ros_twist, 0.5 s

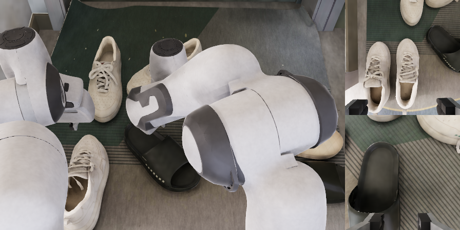R 501 -23 146, 1 -1 -100, 75 -66 1, 36. L 364 239 314, 0 -1 -100, 0 -100 1, 76. Camera -170 -31 1133, 57 0 -82, 0 -100 0

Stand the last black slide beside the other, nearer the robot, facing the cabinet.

right_twist: {linear: {x: -0.002, y: 0.019, z: -0.024}, angular: {x: 0.00, y: -0.01, z: -0.02}}
right_gripper: {position: 0.038}
left_twist: {linear: {x: 0.001, y: -0.001, z: 0.001}, angular: {x: 0.00, y: 0.00, z: 0.00}}
left_gripper: {position: 0.078}
